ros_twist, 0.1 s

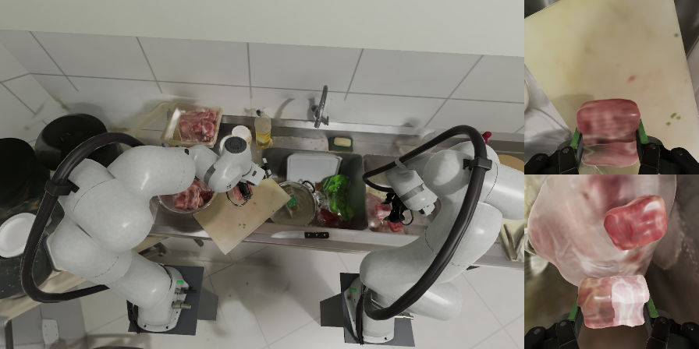R 353 -515 249, -3 25 -97, -100 3 4, 67. L 368 105 388, 0 0 -100, -92 -39 0, 58. Camera -113 -3 1473, 46 3 -89, 4 -100 -1

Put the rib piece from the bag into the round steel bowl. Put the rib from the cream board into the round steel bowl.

right_twist: {linear: {x: 0.038, y: 0.042, z: 0.138}, angular: {x: 0.06, y: -0.08, z: 0.25}}
right_gripper: {position: 0.067}
left_twist: {linear: {x: 0.005, y: 0.033, z: 0.069}, angular: {x: 0.00, y: 0.00, z: 0.00}}
left_gripper: {position: 0.057}
